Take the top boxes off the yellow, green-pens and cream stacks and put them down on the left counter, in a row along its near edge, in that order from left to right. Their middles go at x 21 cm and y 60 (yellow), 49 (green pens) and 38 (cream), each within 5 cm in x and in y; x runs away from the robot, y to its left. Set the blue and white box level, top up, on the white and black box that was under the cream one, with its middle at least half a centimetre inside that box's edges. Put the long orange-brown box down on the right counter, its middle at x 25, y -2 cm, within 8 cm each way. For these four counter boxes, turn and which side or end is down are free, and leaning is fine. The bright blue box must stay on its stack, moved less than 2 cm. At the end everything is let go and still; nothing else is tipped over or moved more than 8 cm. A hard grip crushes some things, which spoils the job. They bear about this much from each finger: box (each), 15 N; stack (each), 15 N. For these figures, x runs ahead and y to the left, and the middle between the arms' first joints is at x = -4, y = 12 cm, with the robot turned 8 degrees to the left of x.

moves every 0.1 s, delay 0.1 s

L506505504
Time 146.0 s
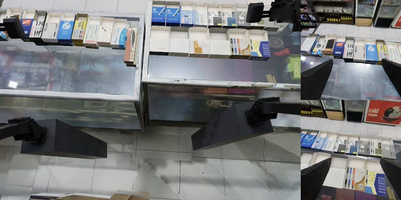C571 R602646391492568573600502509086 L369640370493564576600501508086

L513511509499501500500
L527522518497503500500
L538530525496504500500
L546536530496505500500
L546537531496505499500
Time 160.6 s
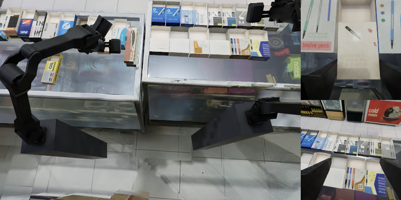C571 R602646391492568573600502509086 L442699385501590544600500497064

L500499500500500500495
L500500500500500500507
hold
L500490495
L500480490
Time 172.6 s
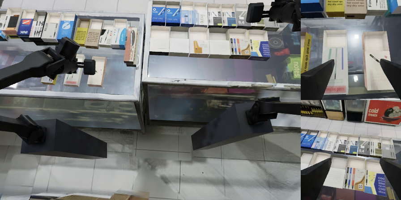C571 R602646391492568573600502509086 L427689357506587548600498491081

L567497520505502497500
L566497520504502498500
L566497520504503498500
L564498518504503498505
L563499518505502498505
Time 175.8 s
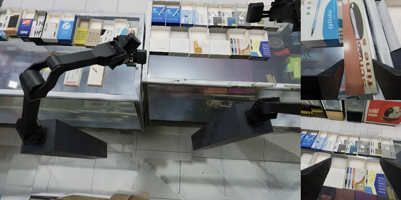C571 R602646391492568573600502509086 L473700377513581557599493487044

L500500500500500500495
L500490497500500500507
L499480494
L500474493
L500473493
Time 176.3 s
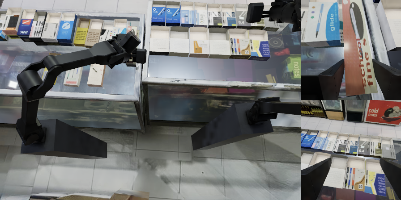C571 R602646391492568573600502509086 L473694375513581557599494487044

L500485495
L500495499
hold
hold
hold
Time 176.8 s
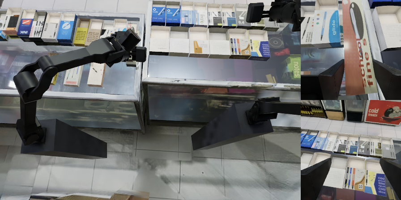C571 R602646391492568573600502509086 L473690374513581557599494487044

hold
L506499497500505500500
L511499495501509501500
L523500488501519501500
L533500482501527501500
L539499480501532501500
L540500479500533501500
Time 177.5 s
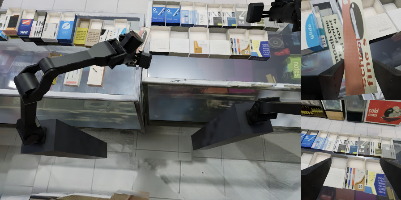C571 R602646391492568573600502509086 L485690368531581550589495454044

L540501479500534501500
L540500480501533501500
L540500479501533501500
L540500478501533501500
L535502482501530501500
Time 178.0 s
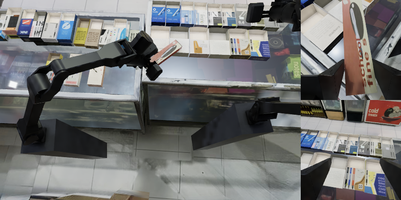C571 R602646391492568573600502509086 L505691358553581526549496413044

L529504485501527501500
L522509492500516500500
L517515496500507500500
L515523499
L514529503
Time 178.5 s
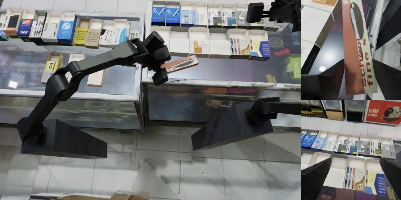C571 R602646391492568573600502509086 L516697354557581512525496403044

L508523503
L502515501
L500506500500500500517
L500502501500500500517
L500500500500500500510
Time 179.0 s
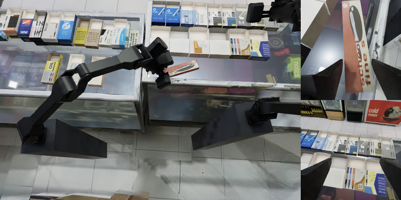C571 R602646391492568573600502509086 L518704355557581512525497403063

hold
hold
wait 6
L497492500
L495484499
L490472500
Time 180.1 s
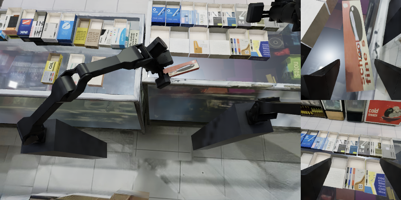C571 R602646391492568573600502509086 L517701355557581512525496403061

L485463500
L481471507500494500500
L479484512500488501500
L468495524499479502506
L458498534499472502506
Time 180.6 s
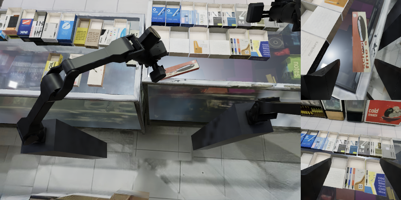C571 R602646391492568573600502509086 L507690359554582520539496408062

L452499541499468501509
L452500540499468501505
L452498540499468501509
L451497539499468502506
L451498539499468502508
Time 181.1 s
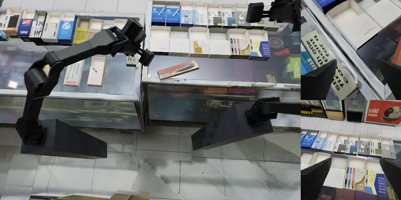C571 R602646391492568573600502509086 L483689379533584544582497443075

L451499539499468502505
L453498538500469501508
L454499537499470502505
L467499527500478501505
L478499517500485501500
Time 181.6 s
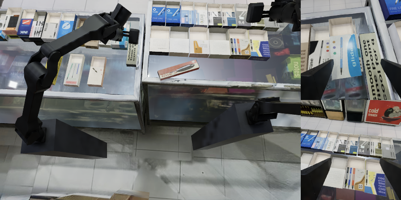C571 R602646391492568573600502509086 L460688397504585552600500492083

L491499508500494500500
L497499503
L500500500
hold
hold
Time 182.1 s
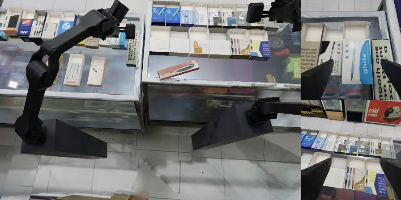C571 R602646391492568573600502509086 L459689398502585552600500496083

hold
hold
L500505502
L500512504
L501520507500500500496
L500524509
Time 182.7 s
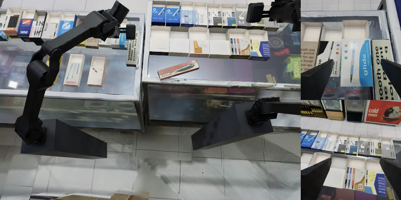C571 R602646391492568573600502509086 L459692400502585553600500496083

L501522507500500500495
L501518505
L501509503500500500495
L500503500499500500495
L500500500500501500495
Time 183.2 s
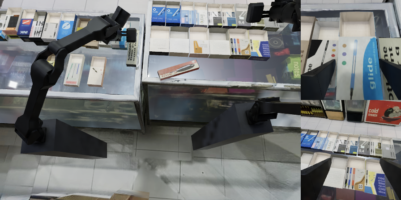C571 R602646391492568573600502509086 L459699402501585553600501496068

L500499500500501500495
L500500500500500500495
L500499501500500500495
L500501500500500500495
L499501500500500500495
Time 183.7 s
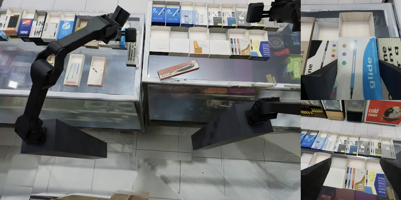C571 R602646391492568573600502509086 L459699402502585553600500496063

L500501499500500500495
L500501499500500500495
L500500500500500500495
L500495500500500500507
L500488500
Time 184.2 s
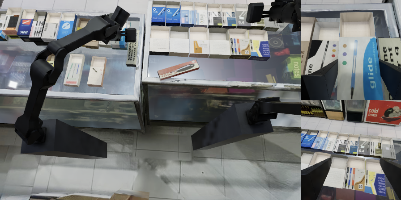C571 R602646391492568573600502509086 L459699402502585553600501496062

L501485500
L500485500
L500491501
L500497500
hold
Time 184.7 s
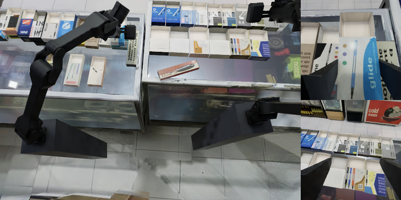C571 R602646391492568573600502509086 L459694402502585553600501496062

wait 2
L491499502
L482499503500501500500
L465500506500503500500
L454499508500504500500
L464505506
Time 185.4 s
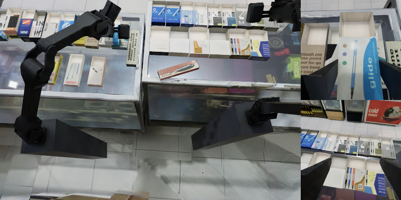C571 R602646391492568573600502509086 L447694404504585552600500492062

L479509503
L495512500
L498513500
L500506500500501500518
L499503500500501500518
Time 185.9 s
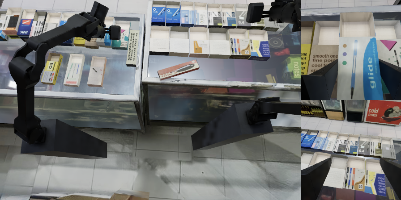C571 R602646391492568573600502509086 L441699405504585552600500492068

L500500500500500500511
hold
hold
hold
hold
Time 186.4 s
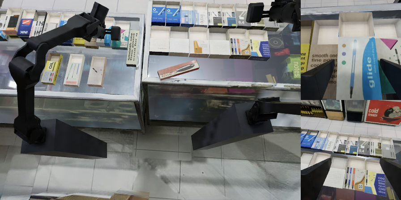C571 R602646391492568573600502509086 L442699404505585552600500491080

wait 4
L500491499
L500483498
L497467491
L495455486
L486455473
L478460463499499500500
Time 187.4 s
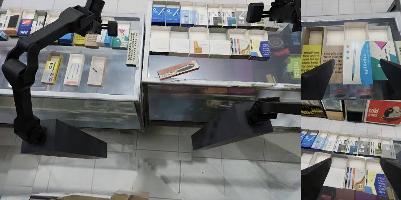C571 R602646391492568573600502509086 L439682399505585552600500491080

L473467458498499501505
L473468457498499501505
L479476468498499500505
L486484479
L495494491
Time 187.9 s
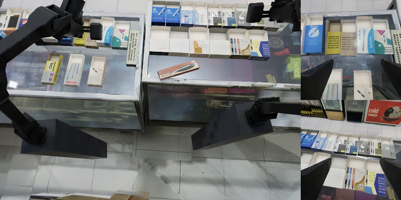C571 R602646391492568573600502509086 L428668382503587550600500493084

L499498496
hold
hold
hold
hold
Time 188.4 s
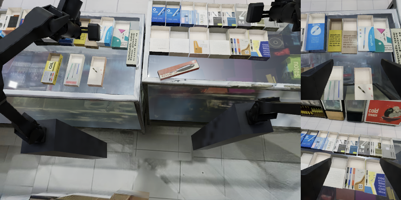C571 R602646391492568573600502509086 L428668381503587550600500493084

hold
hold
hold
hold
hold
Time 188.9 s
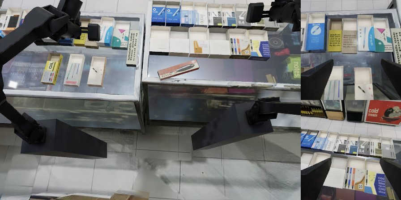C571 R602646391492568573600502509086 L428668381503587550600500493084

hold
hold
hold
hold
hold
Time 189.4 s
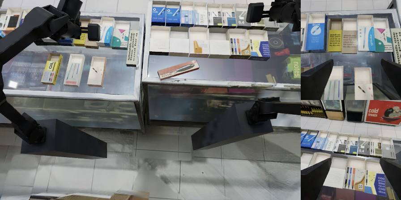C571 R602646391492568573600502509086 L428668381503587550600500493084

done
